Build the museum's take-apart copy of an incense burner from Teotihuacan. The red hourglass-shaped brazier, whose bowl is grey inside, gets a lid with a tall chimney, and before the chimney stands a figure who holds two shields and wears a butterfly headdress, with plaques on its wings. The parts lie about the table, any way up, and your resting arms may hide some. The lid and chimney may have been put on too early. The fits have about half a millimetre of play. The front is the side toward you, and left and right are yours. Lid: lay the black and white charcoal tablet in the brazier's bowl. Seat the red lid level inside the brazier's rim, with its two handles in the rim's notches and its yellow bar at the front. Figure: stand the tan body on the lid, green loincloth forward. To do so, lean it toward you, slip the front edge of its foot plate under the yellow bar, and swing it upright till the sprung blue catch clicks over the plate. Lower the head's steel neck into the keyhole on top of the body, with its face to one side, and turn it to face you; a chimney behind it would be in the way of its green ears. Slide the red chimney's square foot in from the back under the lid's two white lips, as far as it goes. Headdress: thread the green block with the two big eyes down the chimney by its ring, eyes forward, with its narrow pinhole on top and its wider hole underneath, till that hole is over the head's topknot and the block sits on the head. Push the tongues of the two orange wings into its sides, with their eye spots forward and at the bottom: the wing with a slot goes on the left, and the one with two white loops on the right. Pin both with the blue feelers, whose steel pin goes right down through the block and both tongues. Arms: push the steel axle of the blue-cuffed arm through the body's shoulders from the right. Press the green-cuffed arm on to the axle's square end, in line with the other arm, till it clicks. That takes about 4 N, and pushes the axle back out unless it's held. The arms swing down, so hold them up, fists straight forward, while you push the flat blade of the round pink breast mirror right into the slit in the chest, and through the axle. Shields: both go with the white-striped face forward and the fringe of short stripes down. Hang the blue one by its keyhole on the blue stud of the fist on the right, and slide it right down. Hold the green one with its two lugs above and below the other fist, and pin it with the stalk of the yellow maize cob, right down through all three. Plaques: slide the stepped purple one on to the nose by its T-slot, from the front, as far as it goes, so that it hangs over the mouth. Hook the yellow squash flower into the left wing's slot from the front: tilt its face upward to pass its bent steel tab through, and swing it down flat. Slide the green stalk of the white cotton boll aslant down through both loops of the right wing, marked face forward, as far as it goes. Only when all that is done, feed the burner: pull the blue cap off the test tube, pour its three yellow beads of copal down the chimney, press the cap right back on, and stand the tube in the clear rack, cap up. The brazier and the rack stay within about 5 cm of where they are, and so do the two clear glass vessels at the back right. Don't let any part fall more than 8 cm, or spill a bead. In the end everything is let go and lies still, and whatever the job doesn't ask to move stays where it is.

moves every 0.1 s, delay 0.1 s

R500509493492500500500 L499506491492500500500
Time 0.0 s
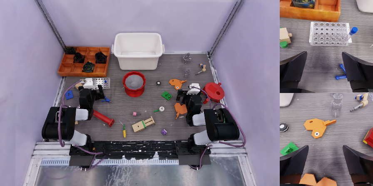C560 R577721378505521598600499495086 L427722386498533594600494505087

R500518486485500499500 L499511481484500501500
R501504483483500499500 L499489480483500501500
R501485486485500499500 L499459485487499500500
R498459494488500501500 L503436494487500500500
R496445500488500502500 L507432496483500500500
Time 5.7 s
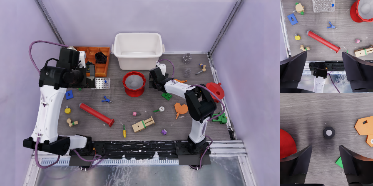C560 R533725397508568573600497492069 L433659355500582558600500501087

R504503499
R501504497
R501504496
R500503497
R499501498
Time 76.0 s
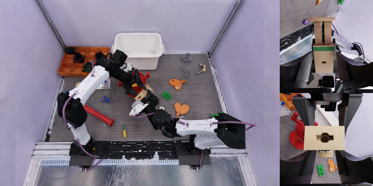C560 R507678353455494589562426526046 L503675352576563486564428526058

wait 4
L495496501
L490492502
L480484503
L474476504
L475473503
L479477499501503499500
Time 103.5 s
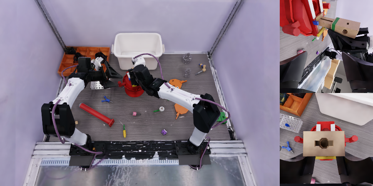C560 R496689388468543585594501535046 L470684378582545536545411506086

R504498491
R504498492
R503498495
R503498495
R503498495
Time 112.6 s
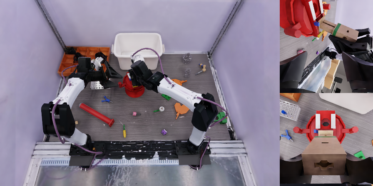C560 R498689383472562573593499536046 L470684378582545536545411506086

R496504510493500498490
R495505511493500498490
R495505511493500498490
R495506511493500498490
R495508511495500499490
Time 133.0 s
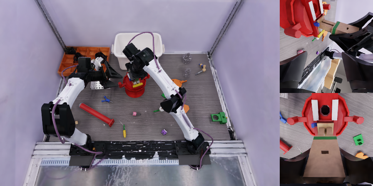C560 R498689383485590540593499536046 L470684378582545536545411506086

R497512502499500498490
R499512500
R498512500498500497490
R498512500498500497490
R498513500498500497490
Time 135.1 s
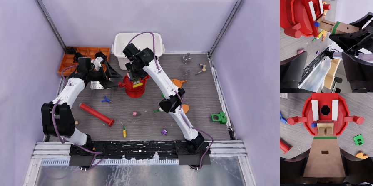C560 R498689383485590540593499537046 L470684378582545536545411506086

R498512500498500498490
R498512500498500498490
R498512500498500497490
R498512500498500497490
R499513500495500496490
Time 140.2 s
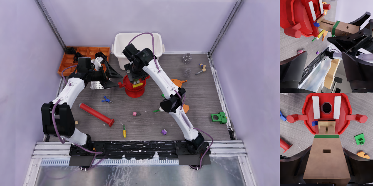C560 R497690382485592537593500537059 L470684378582545536545411506086

R499511503
R499510503
R498504504503501498500
R498504505503501498500
R499504505503501498500
R499504506503501498500
R499504506503501498500
R499504506503501498500
R499504506503501498500
R499504506503501498500
R499504506503501498500
R499504506503501498500
R499504505502501498500
R500504505502501498500
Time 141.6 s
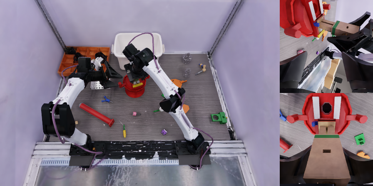C560 R497690382485592537593501537059 L470684378582545536545411506086

R500504505502501498500
R500504505502501498500
R500504505502501498500
R500504505502501498500
R500504505502501498500
R499504505502501498500
R500504505502501498500
R500504505502501498500
R500504505502501498500
R501499502503501498517
R503494498503501498517
R505491493502500498513
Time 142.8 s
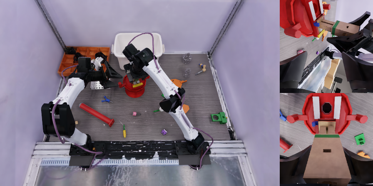C560 R497690382485592537593500538075 L470684378582545536545411506086

R508487488502500497500
R511484481501499496500
R513480475500498496500
R508475485508499500500
R499469503519500507500
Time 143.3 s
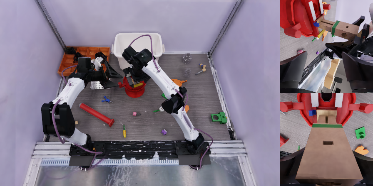C560 R501692374491596527592497540076 L470684378582545536545411506086

R492464520528501512500
R485459533535502516500
R479454542539502518500
R478449544541502519500
R478444544542502519500
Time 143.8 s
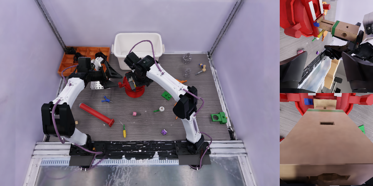C560 R502694373488591539591495541076 L470684378582545536545411506086

R479441543542502520500
R480438542542502520500
R480436542542503520500
R483437537536503518488
R483435536536503518488
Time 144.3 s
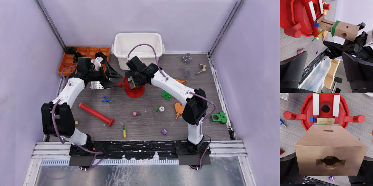C560 R499693380478577560591494541074 L470684378582545536545411506086

R484433535537504519491
R488436529533504516500
R490435525529504515500
R491434522525504514500
R494438518521504513500
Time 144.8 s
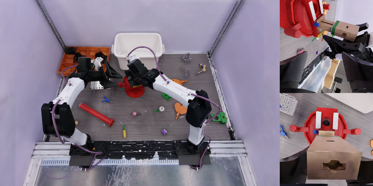C560 R496691385473566571591493541065 L470684378582545536545411506086

R497441515519505512500
R498443513518505511500
R498446512517504511500
R497455511515503510500
R496469510511502508500
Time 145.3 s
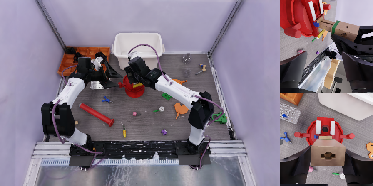C560 R496680387471555578592494538065 L470684378582545536545411506086

R495486508506502505500
R495501505
R496507502
R497509501
R497510500
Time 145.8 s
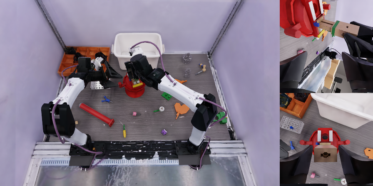C560 R495675389470547583593496536065 L470684378582545536545411506086

R498510500497499498500
R498510500497499499500
R498508499
R499504499
R500501498
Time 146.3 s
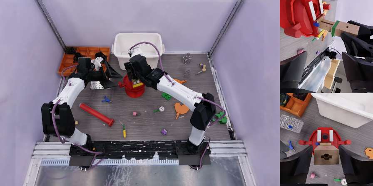C560 R495677389471549582593495536065 L470684378582545536545411506086

R500500498
hold
hold
hold
hold
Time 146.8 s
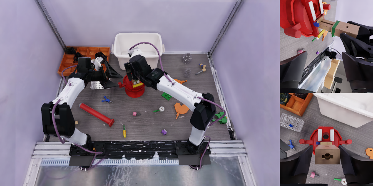C560 R494678389470550581593495537065 L470684378582545536545411506086

R501498501
R501498501
R501497501
R501497501
R501497502500501501500
R502498502498501501500
R503498502497501502500
R502497502497501502500
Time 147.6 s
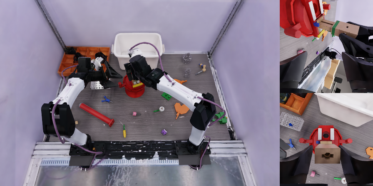C560 R495678388470552580593496537065 L470684378582545536545411506086

R501496503498501502466
R501496504499501501466
R500497504500501501476
R498497502500500501485
R498498502500500501485
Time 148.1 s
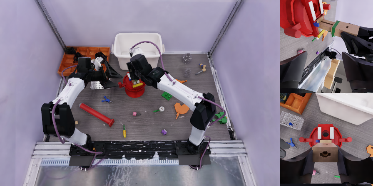C560 R495678388470553580593498536046 L470684378582545536545411506086

R498497502500500501485
R498497502
R498497502
R499497502
R499497502
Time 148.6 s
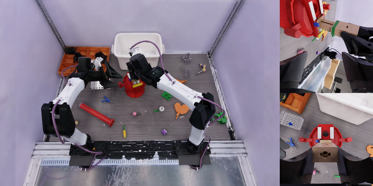C560 R495678388471554579593497536046 L470684378582545536545411506086

R499499502
R498501503500500501490
R498503504498500500490
R497504505497500499490
R497505506495500499490
R497507506495500498490
R498507505494500498490
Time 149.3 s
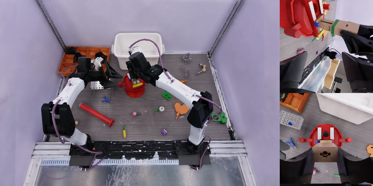C560 R495678390471557577593498536046 L470684378582545536545411506086

R497509505494500498490
R497510505493500497490
R497512506493500497490
R498514506493499497490
R498516505494499497490
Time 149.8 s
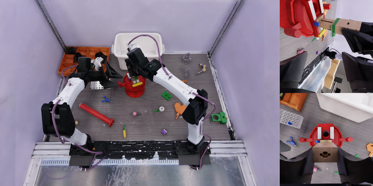C560 R494677391473562574593498536046 L470684378582545536545411506086

R499516503495499498490
R498516502496499498490
R499517502496499498490
R499517502497499498490
R498517502497499498490
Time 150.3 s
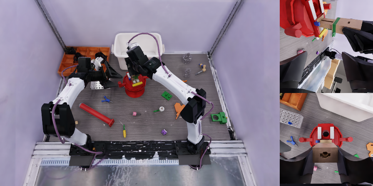C560 R494677392473563573593499536046 L470684378582545536545411506086

R498517502497499498490
R498517502497499498490
R498517502497499498490
R498517502497499498490
R498516502497499498490
R498516502497499498490
R498516502497499498490
R498517502497499498490
R498514500498499499490
R498512498500499499490
R499510497501499500490
R500508496502499500490
R500506496503499500490
R499503495504499500490
R500502494505499500490
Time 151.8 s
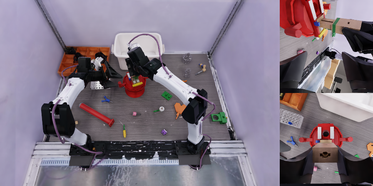C560 R494677391472562574593499536046 L470684378582545536545411506086

R500500494505499501490
R502499494505500501490
R501499494505500500490
R501498493505500500490
R502497493505500500490
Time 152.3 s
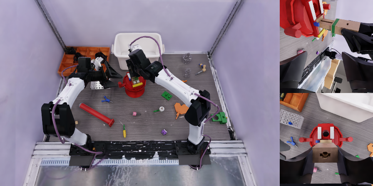C560 R495678390472559575593500536046 L470684378582545536545411506086

R503497495503500500490
R503497497
R502498498501500499490
R502498498500500499490
R501498498499499498490
R500498498
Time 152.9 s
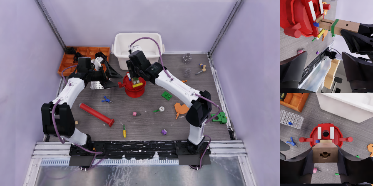C560 R495678390472559576593499536046 L470684378582545536545411506086

R500499498498499498490
R500499498
R500500499497499498490
R500500499497499498490
R500501499497499498490
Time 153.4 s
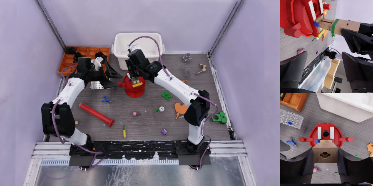C560 R494678390472561575593499536046 L470684378582545536545411506086

R500502499497499498490
R500502499497499498490
R500503500497499498490
R500503500
R500504500
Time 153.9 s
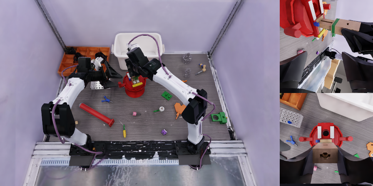C560 R494678391473563573593498536046 L470684378582545536545411506086

R499505501498499499490
R499505502
R499506502497499498490
R499506502497499498490
R499507503497499499490
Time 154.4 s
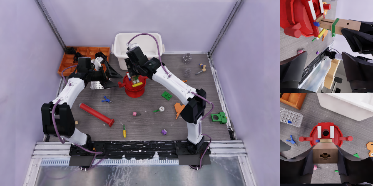C560 R494678391474564572593498536046 L470684378582545536545411506086

R499508503497499499490
R500508502
R499508502
R499508501
R499508501
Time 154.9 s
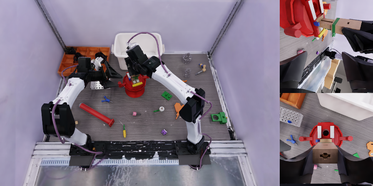C560 R494677391474565571593499536046 L470684378582545536545411506086

R499508501
R499508501
R499508501
R499508502
R499508501
R499508501
R499508501
R499508502
R499508502
R499506499501499500490
R499504497503499500490
R500503496505499501490
R500501495506499502490
R500499494507499502490
R500497494508500502490
R500496495507500501490
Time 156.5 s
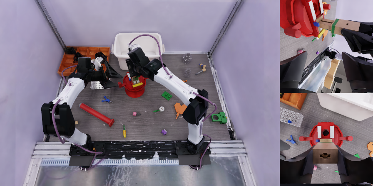C560 R495678390472562573593499536046 L470684378582545536545411506086

R500495494506500501490
R502495494505500501490
R502495493505500500490
R502495493505500500490
R502496493504500499490
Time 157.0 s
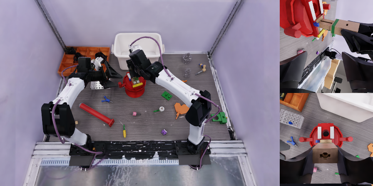C560 R495678390471559575593500536046 L470684378582545536545411506086

R502496493503500499490
R502496493503500499490
R502496493503500499490
R502496493
R502496494
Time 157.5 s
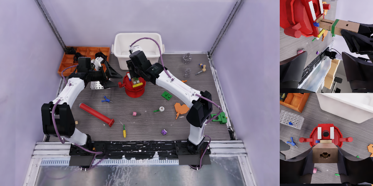C560 R495678390471557576593499536046 L470684378582545536545411506086

R502496495
R502496496
R503497496
R502497496
R502497496
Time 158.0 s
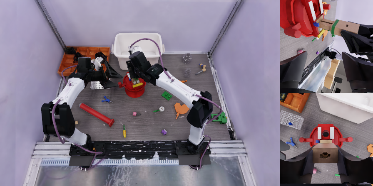C560 R495678389471557577593499536046 L470684378582545536545411506086

R502497496
R502497496
R502497497
R502497497
R502497498
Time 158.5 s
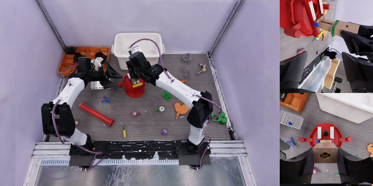C560 R495678389472557577593498536046 L470684378582545536545411506086

R502497498
R502497498
R502497498
R502497498
R501498499
R501498499
R501498499
R501498500
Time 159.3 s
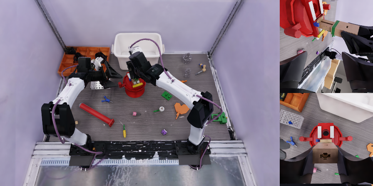C560 R495678388471557577593499536046 L470684378582545536545411506086

hold
R500499502
R499499502
R499499502
R499499502
R500499503
R500499504499500499490
R500499504
R500499504
